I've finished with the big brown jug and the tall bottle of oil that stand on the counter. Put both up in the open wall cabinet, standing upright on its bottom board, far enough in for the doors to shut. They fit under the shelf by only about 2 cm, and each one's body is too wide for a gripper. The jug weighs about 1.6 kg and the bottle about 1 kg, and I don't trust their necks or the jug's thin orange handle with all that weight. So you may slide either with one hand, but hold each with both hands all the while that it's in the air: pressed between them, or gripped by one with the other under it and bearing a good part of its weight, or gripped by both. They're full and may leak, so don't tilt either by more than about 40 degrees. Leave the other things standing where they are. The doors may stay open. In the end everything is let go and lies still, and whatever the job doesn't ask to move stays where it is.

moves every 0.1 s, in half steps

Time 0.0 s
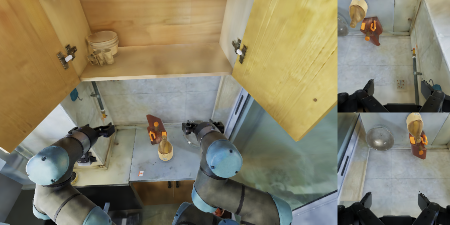C547 R527630361496555583400499496088 L424629357494555583400499494088

R493508503502498499500 L504510505502502499500
R488516507504496500500 L507522508503506501500
R482522509504496500500 L509530512504506500500
R483522511504496500500 L509530512504506500500
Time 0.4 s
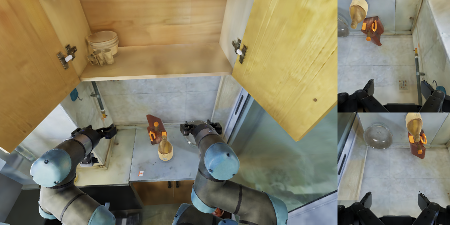C547 R524633362495553585400500494088 L425632358497553584400499497088

R482524509504496500500 L509528512504506499500
R483524511504496500500 L511530511503508501500
R482524509504496500500 L511530511503508501500
R484522509504496500500 L509528512504506500500
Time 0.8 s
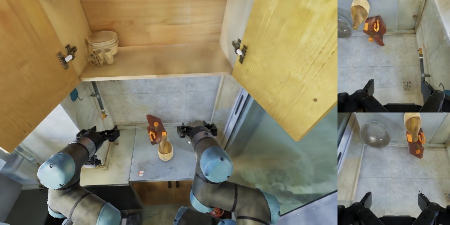C547 R521637364493550586400500492088 L427638361500551586400499501088

R486522508504496500495 L508526510504506499500
R485520510504496500495 L508528510504506499500
R483522511504496500495 L511530511502506499500
R482524509505496502500 L509530512504506500500
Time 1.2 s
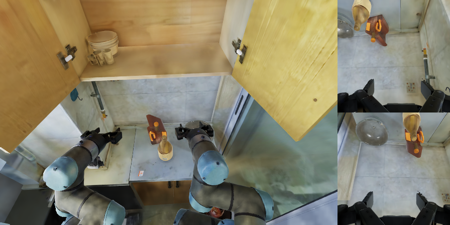C547 R518641365490547588401500489083 L429643363504549587400500505088

R482524509505496502500 L509528512504506500500
R482524509504494500500 L509530512504508500500
R482524509504494500500 L511530511502508499500
R484522509 L509528512502506499500
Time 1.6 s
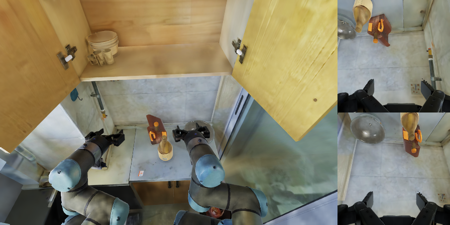C547 R515645367487544589401500486083 L431648365508547588400499510088

R482522509503496501500 L508526510504506499500
R483522511504496500500 L509528512504506500500
R482524509504496500500 L509530512504506500500
R482524509505496502500 L511530511504506500500
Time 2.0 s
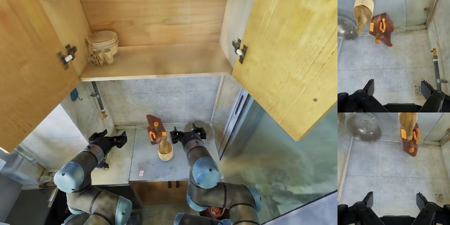C547 R512649369485542590401500483083 L433653367512545589401499513088

R482522509504496500500 L508530510504508499500
R482524509504496500500 L511530511504508499500
R482524509504496500500 L509530512504506499500
R484522509503496503500 L510528509504506500500
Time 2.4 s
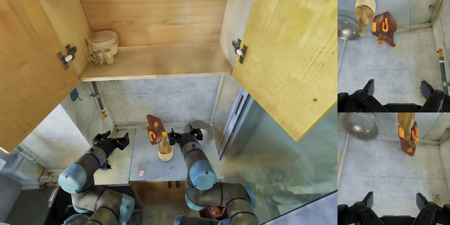C547 R509653370482539590402500481083 L435658369516542589402500518088

R484522509503496503495 L508528510503506501500
R482522509504496500495 L508528510502506499500
R482524509504496500495 L509530512504506499500
R484524509504494500500 L509530512504508499500
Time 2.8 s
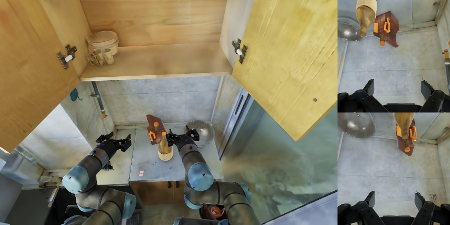C547 R506657372479536591402500478078 L436663371520540589402500522088

R484524509504494500500 L511530511504508499500
R484524509504496500500 L511530511504506499500
R482524509504496500500 L510530509504506499500
R484522509 L508528510503506501500
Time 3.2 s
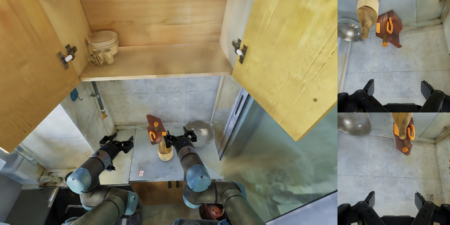C547 R503661374477533591403500475078 L438669373524538589404500526088

R487524510503496503500 L508526510502506499500
R486522508503496503500 L511528511504506499500
R487524510505496502500 L511530511504506499500
R486524508504496500500 L510530509504508499500
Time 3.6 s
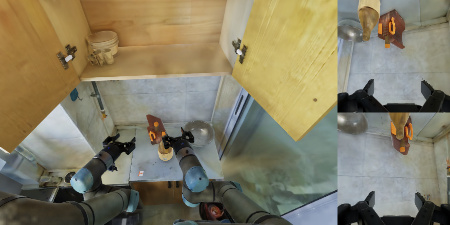C547 R500665375474530592404500473078 L440674375528536589405500530088

R488526509504496500500 L510528509504506499500
R486524508503496501500 L511528511504506499500
R486524508504496500500 L513528512504506499500
R486522508504496500500 L511526511502508499500
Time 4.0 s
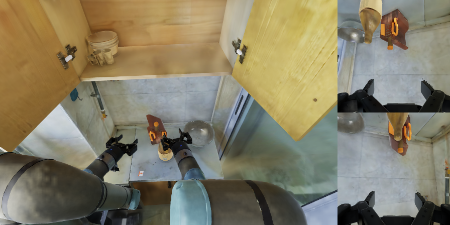C547 R498669377472528592404500470078 L442679376532534588406500534088

R488522509505496502495 L510526509504506499500
R488524507503496503495 L510526509504506499500
R490524508 L513528510504506499500
R490524508503496501500 L513526512504506499500
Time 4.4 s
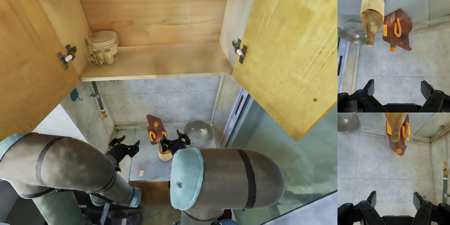C547 R496673378469525592405500468073 L445684378536532588408500538088

R491524510504496500500 L513528510504506499500
R489524511504496500500 L511528511504506499500
R489524511504496500500 L511528511502508499500
R490522508505496502500 L511526511504506499500
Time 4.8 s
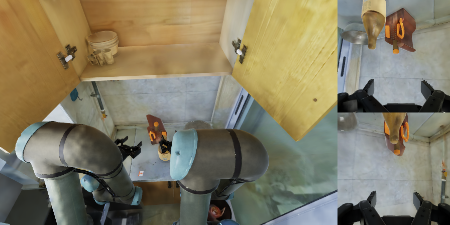C547 R494678380467523592406500466073 L447689380540530587409500542088

R492524507 L513526510504506499500
R494524507503498503500 L513526510504506499500
R492524507503498501500 L514526509502506499500
R493526509504496500500 L512528508502506499500
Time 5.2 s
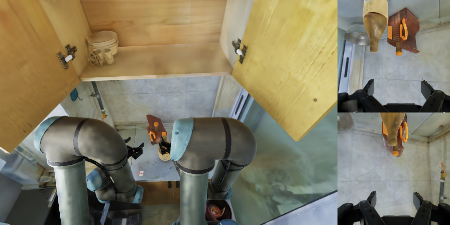C547 R492682381465520592407500464073 L449694382544528585411500545088

R493526509 L513528510504506499500
R495526509504496500500 L513528510504508499500
R492524507505498502500 L513528510504506499500
R495524509 L512526508502506499500
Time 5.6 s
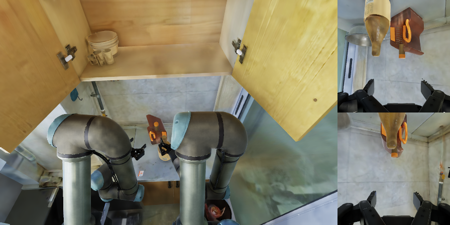C547 R491687382463517591407500463073 L452699383547526584413500549088

R494524507503498503500 L514526509504506499500
R497526508 L514526509503506497500
R497528508503496501500 L514528509503506497500
R497526508503496501500 L514526507
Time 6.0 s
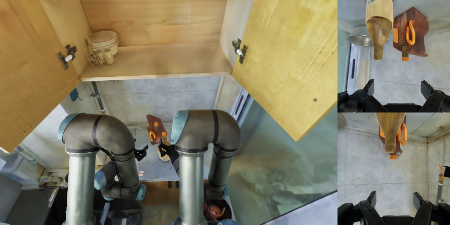C547 R490691383462516591408500462073 L454704385551524583415500552088

R499526507504496500500 L514526507502506499500
R497526508 L514528509502506499500
R499528507503498503500 L514528509504508499500
R496524506 L512526508504506499500
